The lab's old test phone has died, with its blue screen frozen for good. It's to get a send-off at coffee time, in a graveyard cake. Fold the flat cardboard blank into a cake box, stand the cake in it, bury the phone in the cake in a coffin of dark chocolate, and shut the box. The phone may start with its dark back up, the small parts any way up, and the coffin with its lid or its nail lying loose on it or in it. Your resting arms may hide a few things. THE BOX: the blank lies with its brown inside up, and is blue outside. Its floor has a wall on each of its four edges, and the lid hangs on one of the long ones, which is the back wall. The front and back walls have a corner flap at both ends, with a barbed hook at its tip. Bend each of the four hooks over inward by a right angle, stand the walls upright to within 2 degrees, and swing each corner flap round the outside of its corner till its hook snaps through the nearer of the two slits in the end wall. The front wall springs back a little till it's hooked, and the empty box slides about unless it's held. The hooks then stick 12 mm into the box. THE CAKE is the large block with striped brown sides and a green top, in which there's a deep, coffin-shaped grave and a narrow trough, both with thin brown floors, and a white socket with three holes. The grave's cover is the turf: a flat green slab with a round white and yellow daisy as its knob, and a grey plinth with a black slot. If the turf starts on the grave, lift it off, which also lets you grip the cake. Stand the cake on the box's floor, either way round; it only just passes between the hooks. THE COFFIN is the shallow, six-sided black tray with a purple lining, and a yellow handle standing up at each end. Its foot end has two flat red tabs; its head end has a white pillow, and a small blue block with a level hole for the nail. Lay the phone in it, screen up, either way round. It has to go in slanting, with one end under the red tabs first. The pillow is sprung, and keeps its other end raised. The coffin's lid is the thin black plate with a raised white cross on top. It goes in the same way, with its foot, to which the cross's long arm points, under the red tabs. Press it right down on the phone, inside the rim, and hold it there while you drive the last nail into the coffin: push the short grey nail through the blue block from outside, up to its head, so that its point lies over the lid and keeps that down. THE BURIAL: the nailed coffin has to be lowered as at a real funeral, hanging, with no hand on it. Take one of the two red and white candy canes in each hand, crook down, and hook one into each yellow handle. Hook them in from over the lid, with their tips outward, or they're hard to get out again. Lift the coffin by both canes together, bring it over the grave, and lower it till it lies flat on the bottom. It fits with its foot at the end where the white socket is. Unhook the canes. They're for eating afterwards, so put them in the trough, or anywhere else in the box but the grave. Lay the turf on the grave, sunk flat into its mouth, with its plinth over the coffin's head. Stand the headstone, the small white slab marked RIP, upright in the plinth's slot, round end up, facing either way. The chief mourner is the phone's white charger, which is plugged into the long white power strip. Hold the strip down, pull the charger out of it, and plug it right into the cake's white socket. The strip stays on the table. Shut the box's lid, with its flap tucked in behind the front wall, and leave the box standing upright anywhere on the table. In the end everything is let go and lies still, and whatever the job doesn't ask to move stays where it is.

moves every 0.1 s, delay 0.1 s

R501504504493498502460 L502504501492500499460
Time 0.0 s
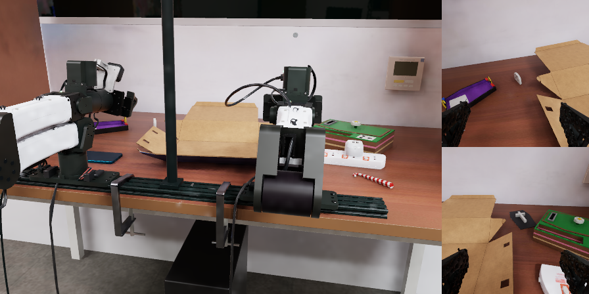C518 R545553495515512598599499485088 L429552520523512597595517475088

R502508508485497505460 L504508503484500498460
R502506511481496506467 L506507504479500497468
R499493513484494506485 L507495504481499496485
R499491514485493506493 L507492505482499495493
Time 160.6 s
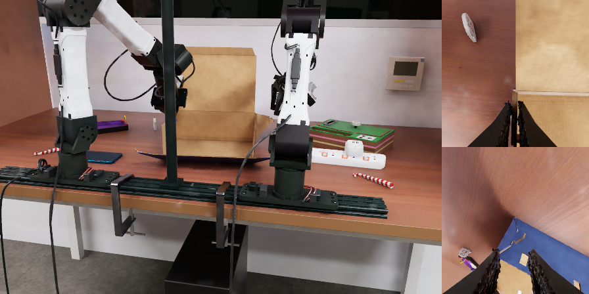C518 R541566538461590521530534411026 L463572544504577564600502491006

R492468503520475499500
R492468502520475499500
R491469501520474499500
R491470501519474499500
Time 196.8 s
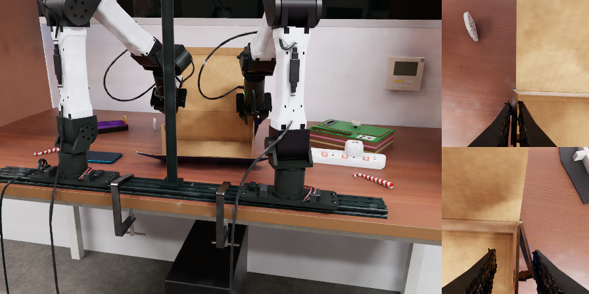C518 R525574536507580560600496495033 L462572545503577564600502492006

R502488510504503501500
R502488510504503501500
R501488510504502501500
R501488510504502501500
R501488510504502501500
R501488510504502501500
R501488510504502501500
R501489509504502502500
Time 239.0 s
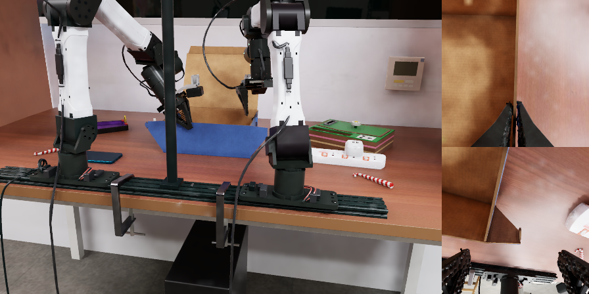C518 R528561510507598480599495511085 L479573513556582489481500402003

R497481496508529500500 L499503498
R497483494507529499500 L499503498
R498488493507529499500 L499503498
R498493493507529499500 L499503498
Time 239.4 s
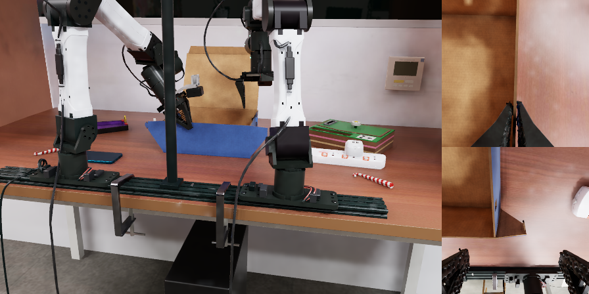C518 R527556509503599486598494482086 L479573513556582489481500402003

R498497493506529500500 L499503498
R498499494506529500500 L499503498
R497503494506529500500 L499503498
R497505493506529499500 L499503498
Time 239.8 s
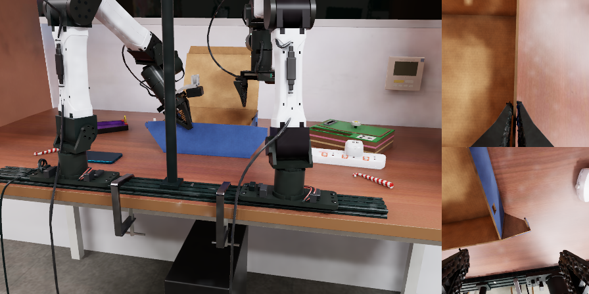C518 R526557509501600492590496457086 L479573513556582489481500402003

R498503493504522499500 L499503498
R499502493503517499500 L499503498
R500503495503514500500 L499503498
R500505495503513499500 L499503498
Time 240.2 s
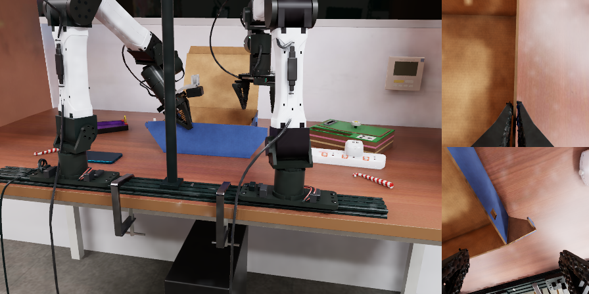C518 R525559509500600495581497442086 L479573513556582489481500402003

R500506494503513499500 L499503498
R500505494504513499500 L499503498
R502502494503510499500 L499503498
R502498495502507500500 L499503499
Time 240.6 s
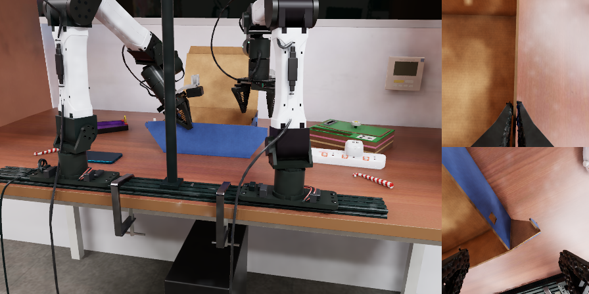C518 R524562509500600497576498435086 L479573513556582489481500402003

R502497496502505500500 L499503498
R502497496502503500500 L499503498
R502498496502503499500 L499503498
R502498496502502499500 L499503498
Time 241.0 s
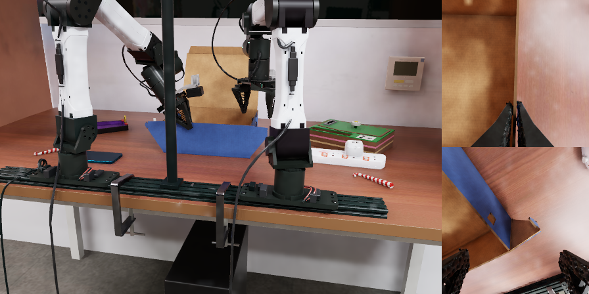C518 R524562508500600497574498433086 L479573513556582489481500402003

R502498496502502499500 L499503498
R502497496 L499503498
R502497496 L499503498
R502497496 L499503498
R502497496 L499503498
R502497496 L499503498
R502497497 L499503498
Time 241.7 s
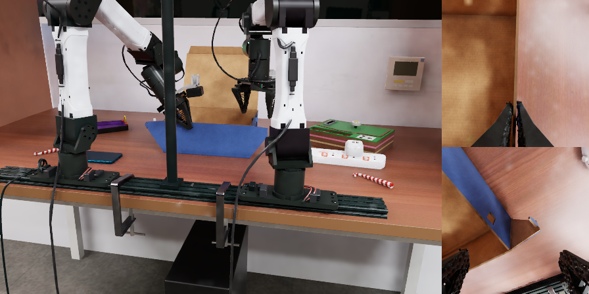C518 R524562508500600498573498432086 L479573513557582489481500402003

R502499498 L499503498
R502501499 L499503498
R502501500 L499503499
L499503498
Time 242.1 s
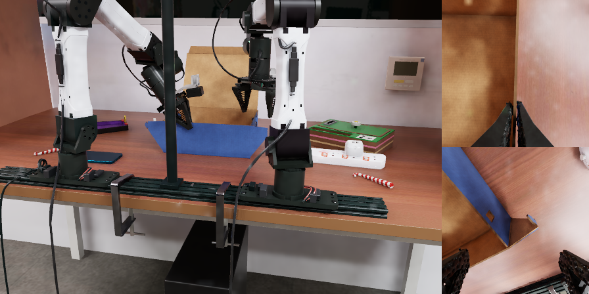C518 R524561507500600499573499431086 L479573513557582489481500402003

L499503498
L499503498
L499503498
L499503498
L499503498
R501506501 L499503498
R501512501 L499503498
R501516500 L499503498
R501518499499499500500 L499503498
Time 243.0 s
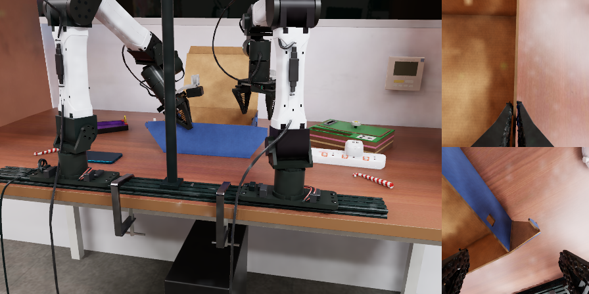C518 R525563508500600500573500431086 L479573513557582489481500402003

R500517499 L499503498
R500516498 L499503498
R500514499 L499503498
R501510499497498500500 L499503499
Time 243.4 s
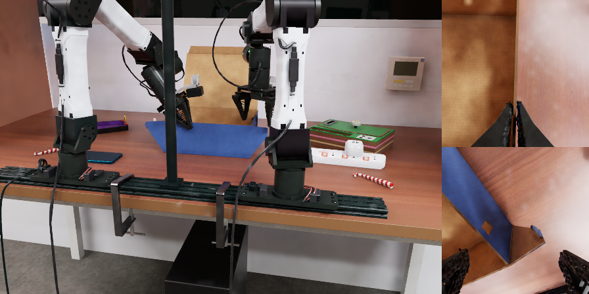C518 R525568508500600501573501431086 L479573513557582489481500402003

R500510499497498500500 L499503498
R500512499497498500500 L499503498
R500515499497498500500 L499503498
R500516499497498500500 L499503498
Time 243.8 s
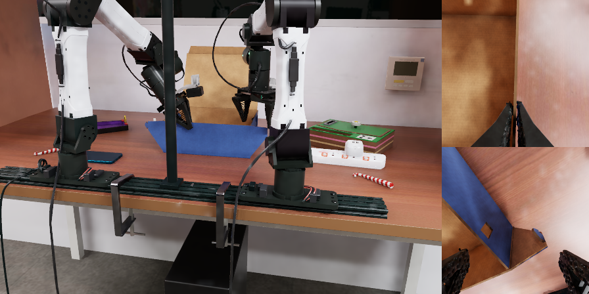C518 R525569508500600502573501431086 L479573513557582489481500402003

R500514498496498500500 L499503498
R501511498496498500500 L499503498
R501510498496498500500 L499503498
R500510498496498500500 L499503498
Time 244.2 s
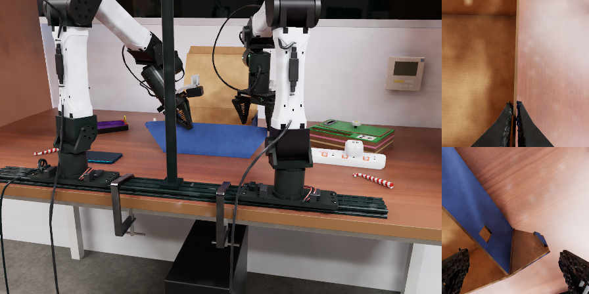C518 R525570509500600502573502431086 L479573513557582489481500402003

R500510498496498500500 L499503499
R500509498496498500500 L499503498
R500510498496498500500 L499503498
R500510498496498500500 L499503498
R500509498496498500500 L499503498
R500509498496498500500 L499503498
R500509498496498500500 L499503498
R500509498496498500500 L499503498
R500509498496498500500 L499503498
R500507499497498500500 L499503498
R500504499 L499503498
L499503498
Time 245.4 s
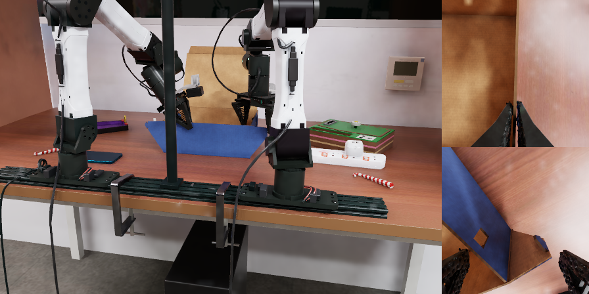C518 R525572508500600500574499432086 L479573513557582489481500402003

L499503498
L499503498
R495501504 L499503498
R490501508500499500500 L499503498
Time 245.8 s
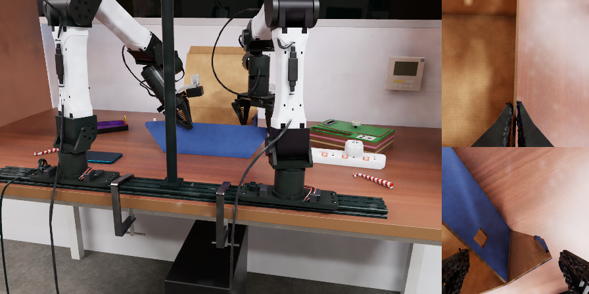C518 R525572508500600499574499433086 L479573513557582489481500402003

R488500513500495500500 L499503498
R486495518502491501500 L499503498
R486491522503489501500 L499503498
R486491521503487501500 L499503498
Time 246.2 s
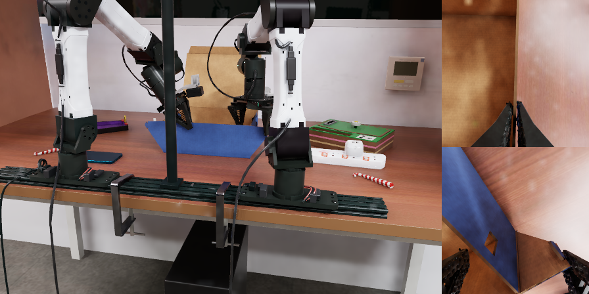C518 R522575510501600496577497437086 L479573513557582489481500402003

R486491518504489502500 L499503498
R484491514504487503500 L499503498
R482491510504485503500 L499503498
R481491510503484503500 L499503498
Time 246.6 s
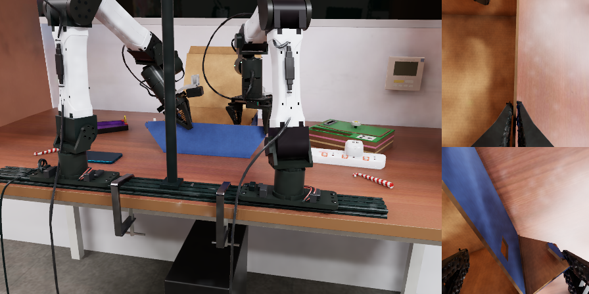C518 R521575512504600496585494448086 L479573513557582489481500402003

R480491509503483504500 L499503498
R479491507503483505500 L499503498
R479492505502483505500 L499503498
R481492505502488505500 L499503498
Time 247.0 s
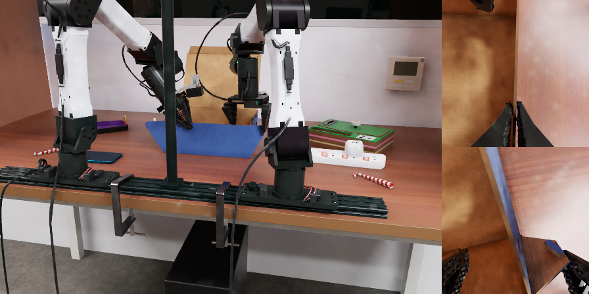C518 R519575513505600497592494462087 L479573513557582489481500402003

R484492506502492505500 L499503498
R487492506502496505500 L499503498
R488492506502497505500 L499503498
R488492506502498505500 L499503498
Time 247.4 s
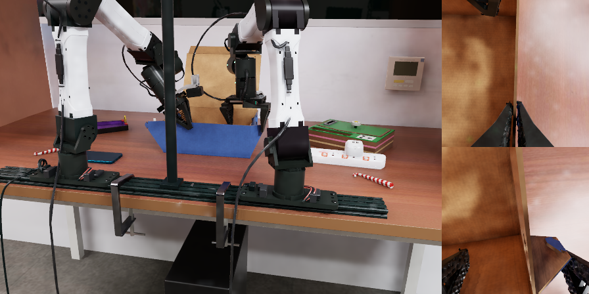C518 R518574513505600497594494467087 L479573513557582489481500402003

R488492506502499505500 L499503498
R488492506502499504500 L499503498
R488492506502499504500 L499503498
R488492507502499505500 L499503498
R488492507503499505500 L499503498
R488492507503499505500 L499503498
R488492506502499504500 L499503498
R488492506502499504500 L499503498
R492492504502496504460 L499503498
R497492503502494504460 L499503498
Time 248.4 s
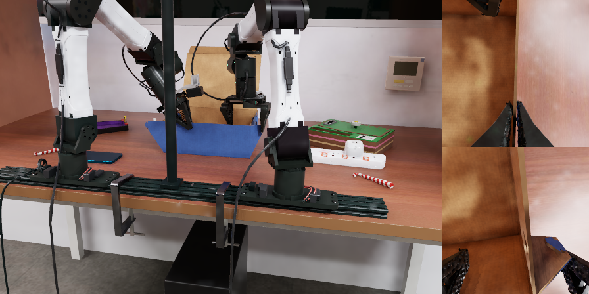C518 R518574513505600497595494468066 L479573513557582489481500402003

R496492502502494504467 L499503498
R499492500502494504485 L499503498
R500492499502494504492 L499503498
R501492499502493504500 L499503498
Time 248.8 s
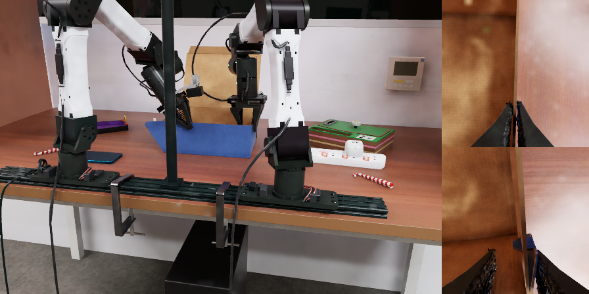C518 R519575512506600497596494474033 L479573513557582489481500402003

R501491498502493504500 L499503498
R503491497503494504500 L499503498
R504490497503494503500 L499503498
R503489499503496503500 L499503498
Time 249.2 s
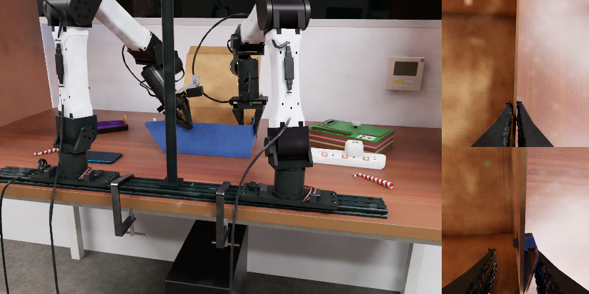C518 R520575511505600496598494480033 L479573513557582489481500402003

R501489501504497503500 L499503498
R500489501504499503500 L499503498
R500489501504500503500 L499503498
R499490502504501503500 L499503498
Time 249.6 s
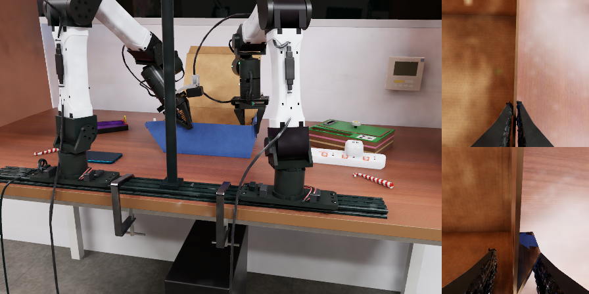C518 R521575510505600496598494483033 L479573513557582489481500402003

R499490502504501503500 L499503498
R499490502503501503500 L499503498
R499490503503501503500 L499503498
R499490503504501503500 L499503498
R499490503504501503500 L499503498
R499490503503501503500 L499503498
R499490503503501503500 L499503498
R499490503504501503500 L499503498
R499490503504501503500 L499503498
R499490503503501503495 L499503498
R499490503503501503495 L499503498
R498490503504501503494 L499503498
R497490503504500503494 L499503498
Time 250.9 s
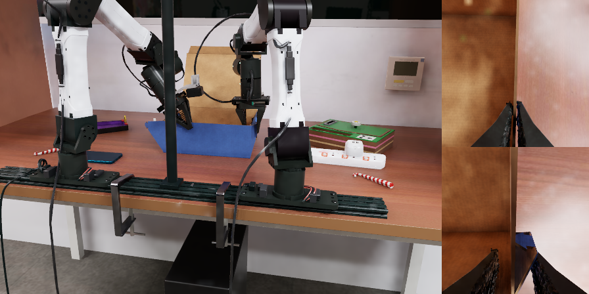C518 R521575510505600496598494483028 L479573513557582489481500402003

R497490502504500503494 L499503498
R497490502503500503494 L499503498
R497490502503500503494 L499503498
R497490502504500503494 L499503498
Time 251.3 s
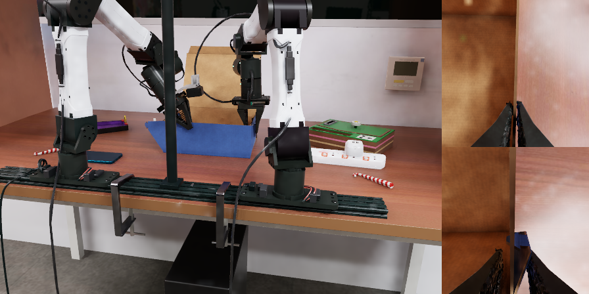C518 R521575510505600496598494483020 L479573513557582489481500402003

R497490502504500503494 L499503498
R497490502503501503494 L499503498
R496490502503501503495 L499503498
R496490502503500503495 L499503498
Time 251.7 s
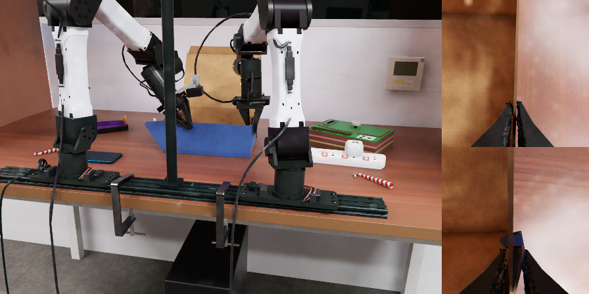C518 R522575510506600496598494483012 L479573513557582489481500402003

R496490502504500503495 L499503498
R497490502503500503495 L499503498
R498490502503500502495 L499503498
R498490502503500502495 L499503498
